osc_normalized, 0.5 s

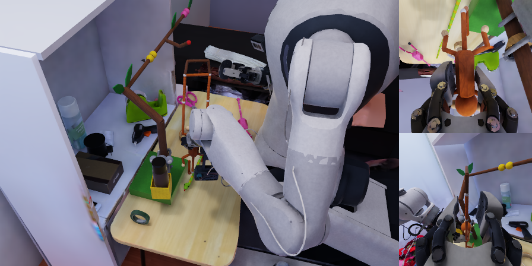R 256 -74 362, 81 49 33, 58 -75 -32, 30. L 306 63 161, 33 -43 -84, 89 44 13, 33. Camera 53 802 957, 22 -69 -69, -95 -30 0

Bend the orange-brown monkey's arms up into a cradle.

[0.193, 0.124, 0.111, 0.016, 0.009, 0.062, 0.53, -0.002, 0.005, -0.003, 0.007, 0.001, 0.000, 1.00]
